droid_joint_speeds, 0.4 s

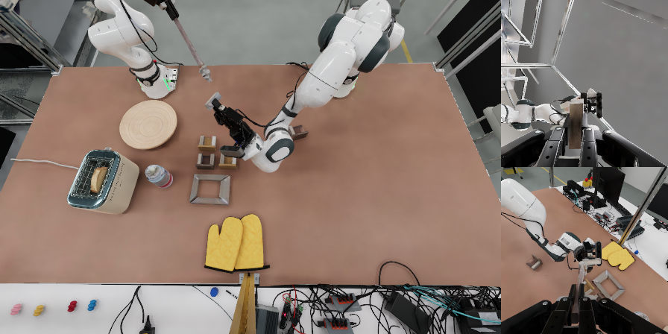R joints 24 -57 19 -136 20 126 -17, 263 -182 587, 53 46 -71, 76 -63 15, 8. L joints -37 52 -4 -87 -126 62 43, 412 -95 407, -34 -58 74, 38 64 67, 17. Camera 828 28 931, -35 -1 -94, 0 100 -1

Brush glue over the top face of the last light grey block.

[0.32, 0.38, -0.69, 0.22, 0.27, -0.29, -0.58, 1.00, 0.00, 0.00, -0.01, 0.00, -0.01, 0.01, 0.00, 1.00]
